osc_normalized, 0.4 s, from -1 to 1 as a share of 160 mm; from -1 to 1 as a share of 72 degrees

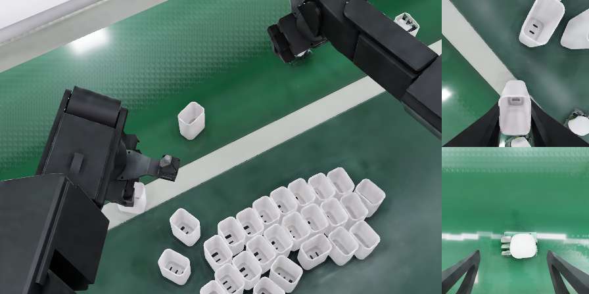R 633 -216 41, 36 2 -93, 3 -100 -1, 79. L 504 169 65, -15 -15 -98, -78 63 2, 29. Camera 121 226 915, 40 -23 -89, -49 -87 0

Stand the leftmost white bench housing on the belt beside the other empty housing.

[-0.003, -0.002, -0.002, 0.000, 0.000, 0.000, -0.57, 0.196, -0.130, -0.002, 0.010, -0.009, 0.459, 0.63]
